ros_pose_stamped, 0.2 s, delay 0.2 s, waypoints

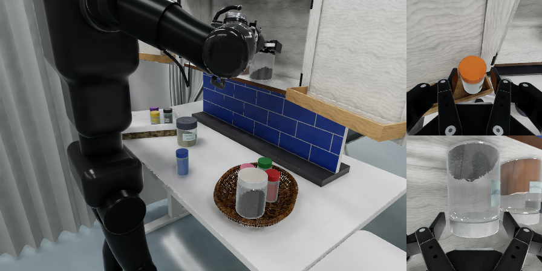R 492 -151 399, 85 43 -31, -45 89 1, 86. L 381 337 403, 80 -6 -60, -6 -100 1, 55. Camera -215 -819 519, 53 75 -41, 82 -58 0
right_pose: {position: {x: 0.4917, y: -0.1513, z: 0.3988}, orientation: {x: -0.185, y: 0.789, z: 0.141, w: 0.569}}
right_gripper: {position: 0.0860}
left_pose: {position: {x: 0.3811, y: 0.3368, z: 0.4029}, orientation: {x: 0.895, y: -0.027, z: 0.446, w: 0.018}}
left_gripper: {position: 0.0546}

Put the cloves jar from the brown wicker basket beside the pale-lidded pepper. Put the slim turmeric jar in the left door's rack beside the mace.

right_pose: {position: {x: 0.4210, y: -0.1989, z: 0.3756}, orientation: {x: -0.129, y: 0.770, z: 0.130, w: 0.611}}
right_gripper: {position: 0.0874}
left_pose: {position: {x: 0.3437, y: 0.3271, z: 0.3933}, orientation: {x: 0.929, y: -0.020, z: 0.370, w: 0.011}}
left_gripper: {position: 0.0541}
